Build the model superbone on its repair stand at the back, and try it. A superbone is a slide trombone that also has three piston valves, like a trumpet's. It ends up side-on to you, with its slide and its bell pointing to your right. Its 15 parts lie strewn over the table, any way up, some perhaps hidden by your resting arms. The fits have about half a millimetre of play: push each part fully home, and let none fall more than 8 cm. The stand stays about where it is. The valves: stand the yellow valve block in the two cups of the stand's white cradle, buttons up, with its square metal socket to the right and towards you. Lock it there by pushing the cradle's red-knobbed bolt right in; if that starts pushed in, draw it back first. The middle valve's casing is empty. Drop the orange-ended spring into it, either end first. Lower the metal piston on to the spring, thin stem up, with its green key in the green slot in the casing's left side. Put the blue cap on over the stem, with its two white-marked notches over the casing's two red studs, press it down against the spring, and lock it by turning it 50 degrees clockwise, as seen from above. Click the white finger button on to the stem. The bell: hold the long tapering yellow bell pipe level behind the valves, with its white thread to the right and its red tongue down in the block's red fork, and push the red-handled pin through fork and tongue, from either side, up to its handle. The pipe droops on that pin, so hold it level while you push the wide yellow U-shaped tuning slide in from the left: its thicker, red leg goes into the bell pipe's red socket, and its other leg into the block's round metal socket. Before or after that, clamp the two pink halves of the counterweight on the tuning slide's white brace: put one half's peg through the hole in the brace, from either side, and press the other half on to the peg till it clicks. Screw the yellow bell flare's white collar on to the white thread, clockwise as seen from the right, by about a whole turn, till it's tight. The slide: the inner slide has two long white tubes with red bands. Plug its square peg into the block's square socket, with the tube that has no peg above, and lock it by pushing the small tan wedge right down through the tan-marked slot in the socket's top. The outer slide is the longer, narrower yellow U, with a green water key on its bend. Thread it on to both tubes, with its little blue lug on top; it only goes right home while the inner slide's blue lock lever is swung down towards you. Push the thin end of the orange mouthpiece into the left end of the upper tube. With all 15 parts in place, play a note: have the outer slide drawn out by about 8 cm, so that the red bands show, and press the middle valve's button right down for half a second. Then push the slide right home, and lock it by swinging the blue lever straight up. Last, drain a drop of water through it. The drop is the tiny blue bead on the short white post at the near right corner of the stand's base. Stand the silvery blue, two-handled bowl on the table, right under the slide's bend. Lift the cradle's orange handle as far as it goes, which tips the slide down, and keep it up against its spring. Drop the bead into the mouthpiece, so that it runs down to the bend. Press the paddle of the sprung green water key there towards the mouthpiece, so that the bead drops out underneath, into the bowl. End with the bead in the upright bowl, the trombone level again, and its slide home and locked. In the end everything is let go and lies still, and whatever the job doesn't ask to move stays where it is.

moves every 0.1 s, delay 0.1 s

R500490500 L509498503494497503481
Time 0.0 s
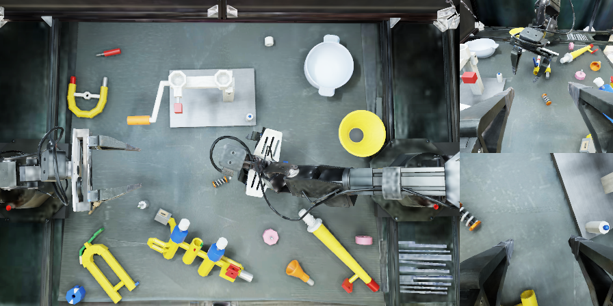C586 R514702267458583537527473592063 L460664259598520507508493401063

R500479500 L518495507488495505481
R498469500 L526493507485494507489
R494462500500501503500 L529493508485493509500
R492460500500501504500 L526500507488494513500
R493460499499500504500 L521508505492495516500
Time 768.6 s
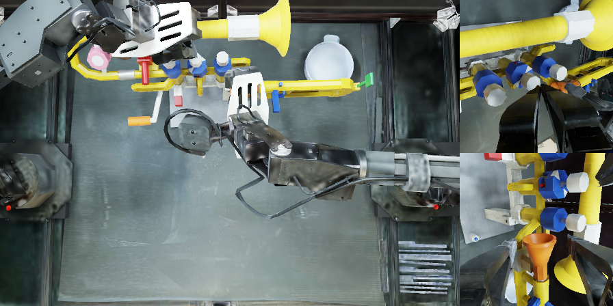C586 R505649291469568566493429570056 L485641300550586510586450503000

R500503502
R501502502
R501501502
R501501501500501500460
R501501502500501499460
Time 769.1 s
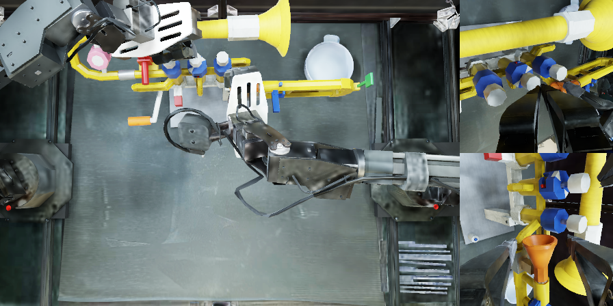C586 R505649291469568566493429570042 L485641300550586510586450503000

R501501501500500500460
R501501501500500500462
R501501502500501500462
R501501501500501500462
R501502502
hold
R501501502
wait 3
R501501502
hold
hold
R502501501
R503501501
R504501501
R504501501
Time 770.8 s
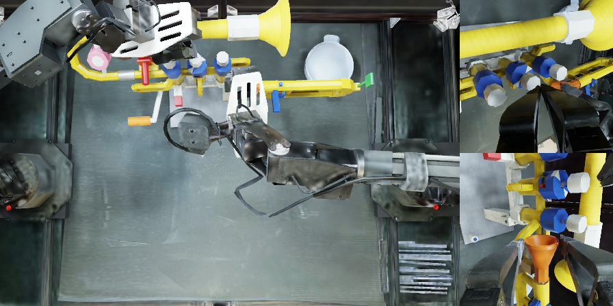C586 R505649292470568567493428569039 L485641300550586510586450503000

R505501501
R506501501
R507501501
R507500501
R500500500500500500490
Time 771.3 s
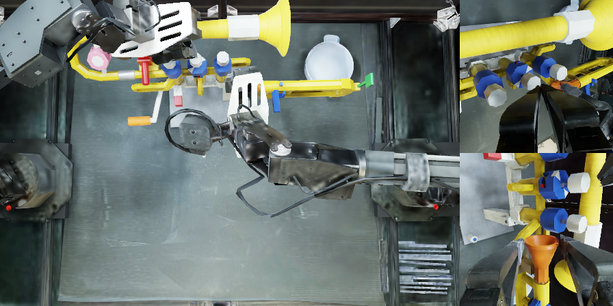C586 R505649292469567567493428569039 L485641300550586510586450503000

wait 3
R502499500
R503497499
R505495499
R506493498
R507493498
R508492497
R509492498
R510493498
R510492498
R509492499
R508492499
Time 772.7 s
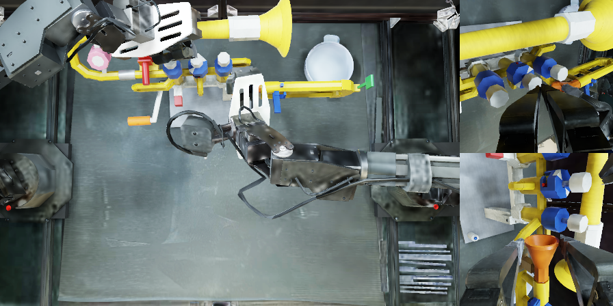C586 R506649291469568567492428569039 L485641300550586510586450503000

R508493500
R508493500
R508493500
R508493500
R508493500
R508493500
R508493500
R508493500
R508493500
R508493500
R508493500
R508493500
R508493500
R506493500
R503494500
R503494500500500500514
R504494500500500500514
R504495500500500500512
R501494499
R501494498
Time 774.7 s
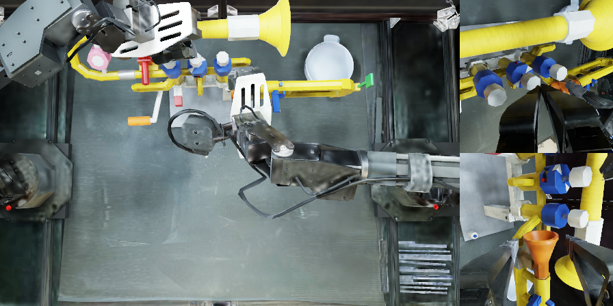C586 R507649291470568567493428569052 L485641300550586510586450503000

R501494498
R501494498
R503486492
R506480485
R508473479501499502500
R506471472502498503500
R508474470506500505500
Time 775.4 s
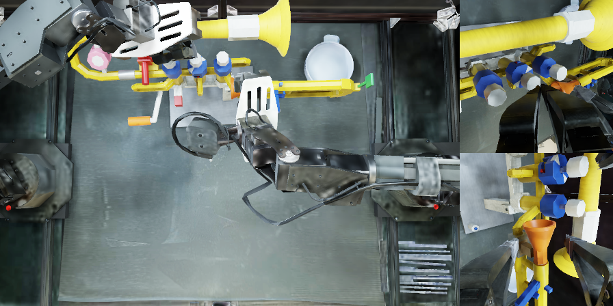C586 R510645287473568568493428569052 L485641300550586510586450503000

R511478470510502506500
R516486470515503506500
R519494470517503505500
R521501475519504505460
R522504480520504506460
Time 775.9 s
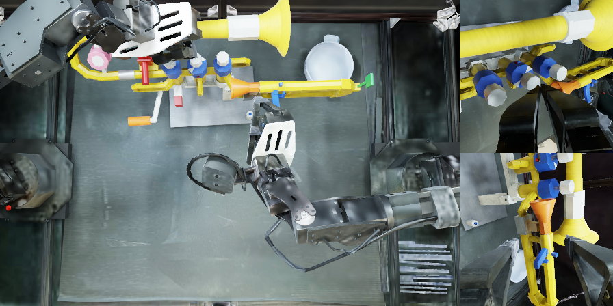C586 R517643276474550582505415553039 L485641300550586510586450503000

R522509487520504505462
R521513491519503505481
R517515497516503504500
R513517501513502502500
R507511501509500500500
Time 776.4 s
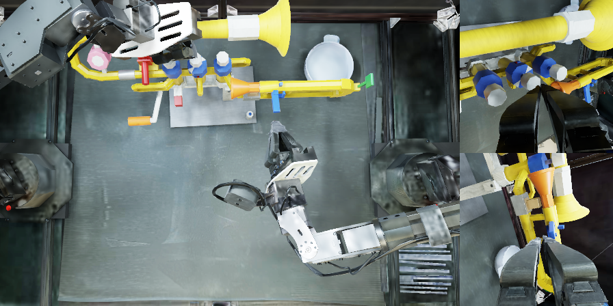C586 R525649274478526594516406530000 L485641300550586510586450503000

R504508503506499500500
R501506505504499500500
R500505505503499500500
R500504506
R500503508
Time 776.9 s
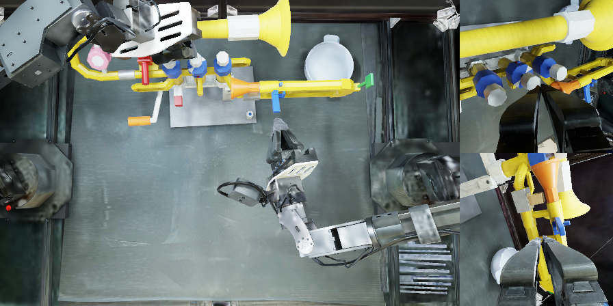C586 R526652276477521595517405525000 L485641300550586510586450503000

R500502508
R499501508
R499501506
R499502506
R500501505
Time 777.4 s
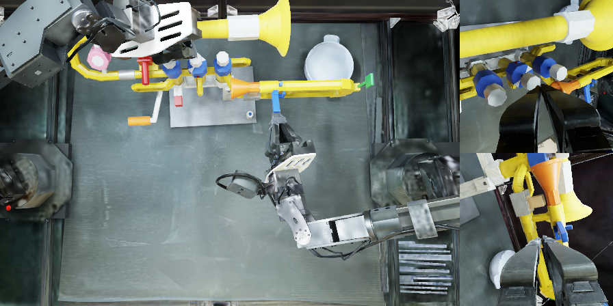C586 R525653279477521595517405525000 L485641300550586510586450503000

R500501503
hold
hold
hold
R500489502501500498500
R499478504501499497500
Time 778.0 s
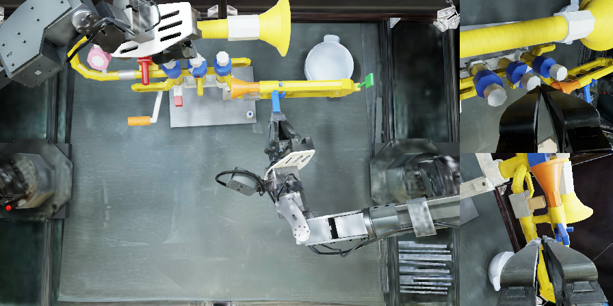C586 R525653280477521595515404525000 L485641300550586510586450503000

R499470508
R499465511
R499468513
R499473514
R499479513
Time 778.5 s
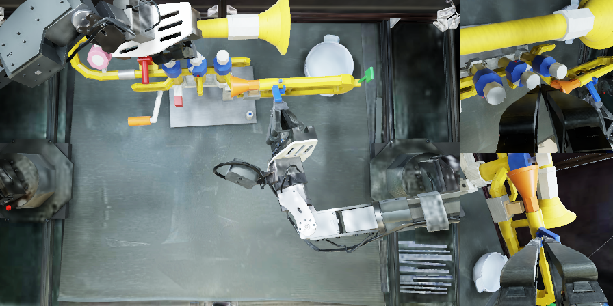C586 R525645284477521595512404524000 L485641300550586510586450503000

R499484510
R499486507
R499487507
R500488508
R500489508
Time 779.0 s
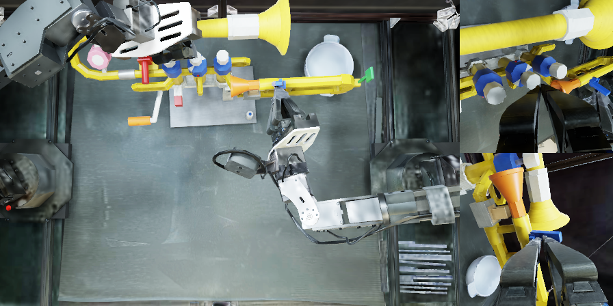C586 R525642288477521595512404524000 L485641300550586510586450503000

R500490507
R499491504
R500491502
R500491501
R500492501
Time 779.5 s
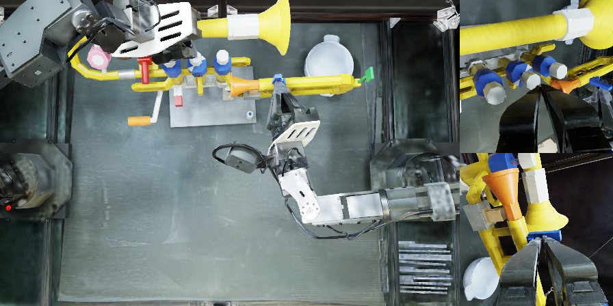C586 R525641290477521595512404524000 L485641300550586510586450503000

R500492501
R500492501
R499491501
R500492501
R499491501
R499491501
R499491501
R500492501
R500492501
R500493501
R500494500
R500494500
R500494501
R499494501
R499495500
R500495500
R500495500
R500495500
R500495500
R500495500
R500495500
R499496500
R500498500
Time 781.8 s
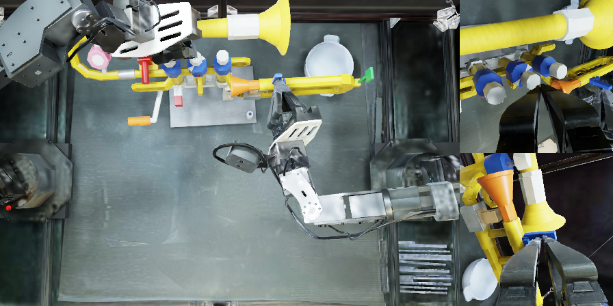C586 R525640290477521595513404524000 L485641300550586510586450503000

hold
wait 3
R501498490
R501497479
R506495473500499498530
R510493471499497497530
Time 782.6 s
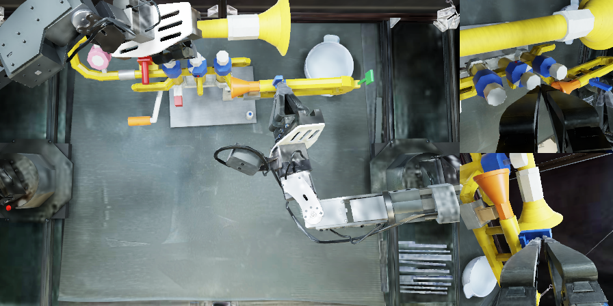C586 R526638286478520595513404524009 L485641300550586510586450503000

R521493477498495494521
R531495483497493490500
R538500489496491486500
R540505493495490484500
R529508495496493487500
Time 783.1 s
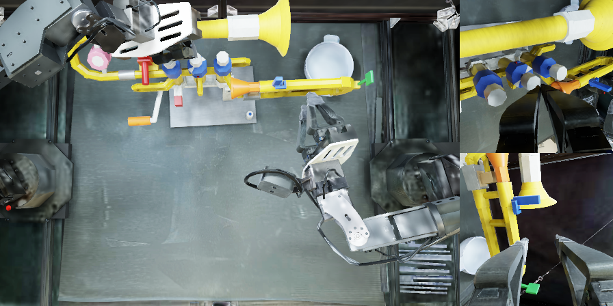C586 R538634281473527592500404528030 L485641300550586510586450503000

R528512496496492486500
R532515497496490483500
R523512497497492488500
R523515498496492487500
R527520500496489483500
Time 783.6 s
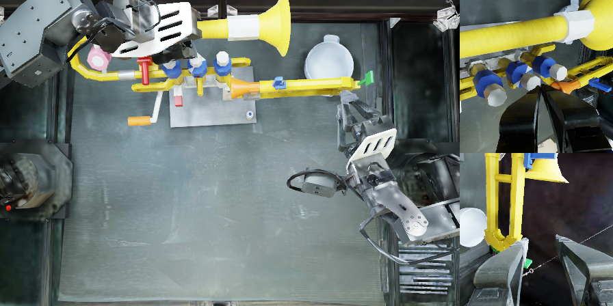C586 R552635282469538587478408532030 L485641300550586510586450503000

R532523502495488480500
R533525504494488480500
R532529507494489480500
R531531509494489480500
R528533509494489480500
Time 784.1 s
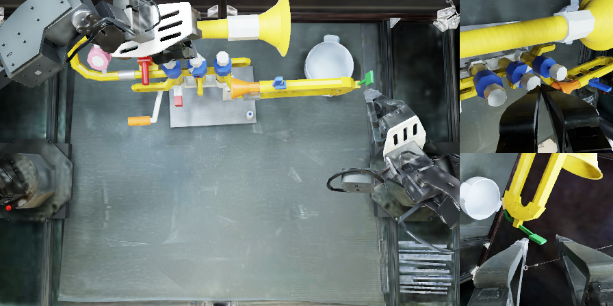C586 R567642285465553577448420531030 L485641300550586510586450503000

R527535510494490480500
R523536511494490481500
R522536512494491481500
R518536511494491483500
R516537511494492483500
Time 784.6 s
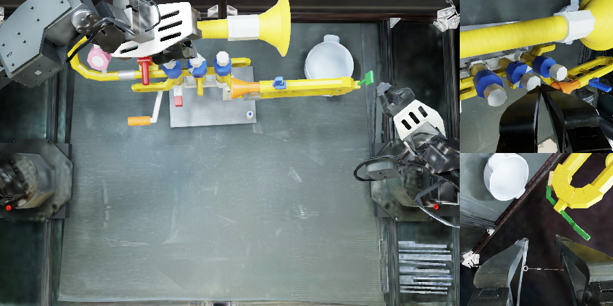C586 R577652291469565570427437526030 L485641300550586510586450503000

R513539512494491484500
R512541512493491484500
R511544514492491483500
R509546515492491483500
R510548517492491483500
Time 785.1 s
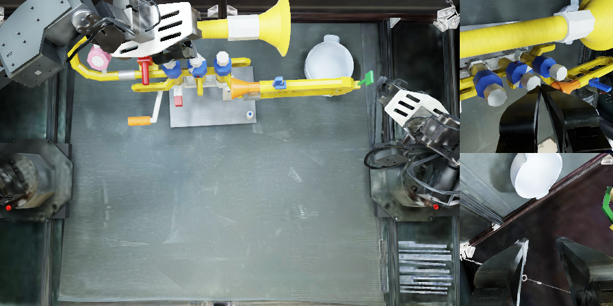C586 R583665299476575562410459515030 L485641300550586510586450503000

R511548517492492484500
R510540513493495488500
R508541513493495489500
R507543514493493488500
R507542513493494489500
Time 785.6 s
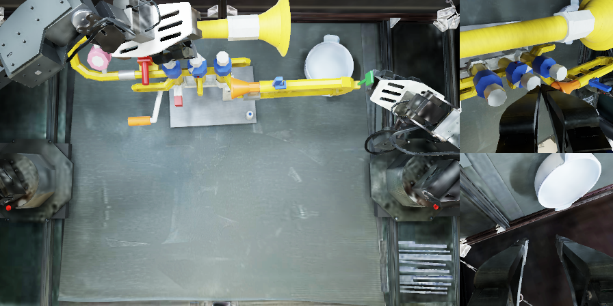C586 R586677307484580557404475508030 L485641300550586510586450503000

R504539510493496490500
R501535507494496492500
R499532505494496493500
R496526502495498495500
R493520499495500497500
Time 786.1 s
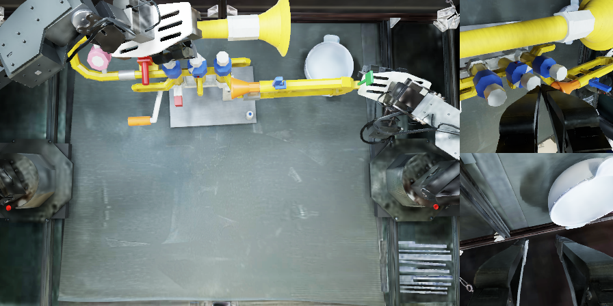C586 R587688313490584553401486502030 L485641300550586510586450503000

R493515498496500498500
R490510497497499499500
R490507496497500499500
R489506495497500499500
R490506495497499499500
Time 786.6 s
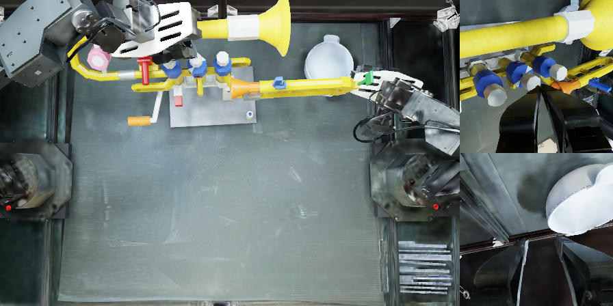C586 R584691314492585552401488504030 L485641300550586510586450503000

R490506496497499498500
R492506497
R493507496
R495507496
R496507496
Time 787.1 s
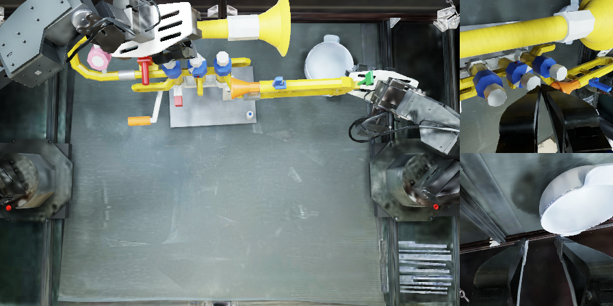C586 R582690314493585552401489504030 L485641300550586510586450503000

R498508496
R497508496
R498507496
R497507495
R497507495
R497507496
R497508496
R497507496
R497507496
R498507496
R498507496
R497507496
R497507496
R498508495
R498507496
R497507496
R497508496
R498508495
R497507495
R498507496
R497507496
R498507496
R498508495
R497507496
R498508496
R497508495
R497508495
R498508495
R498507496
R498507496
R497508496
R496516498
R495523502497500499500
R494527503497499500500
R496526503497499499500
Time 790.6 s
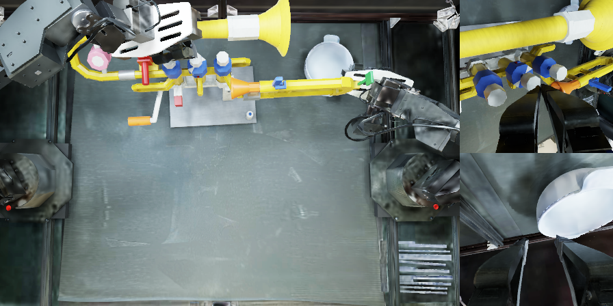C586 R580694315492585551401488504030 L485641300550586510586450503000

R499521501497500499500
R501519500497500499500
R502518500497500499500
R503517499497500499500
R503516499497500499500
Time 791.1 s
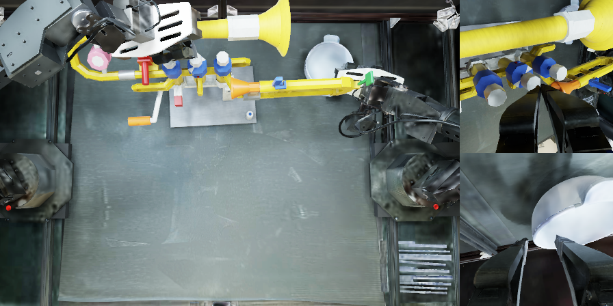C586 R579698318491585551401488503030 L485641300550586510586450503000

R503516498497501499500
R503515497497501499500
R503514497497500498500
R503513497497500498500
R503512497497501499500
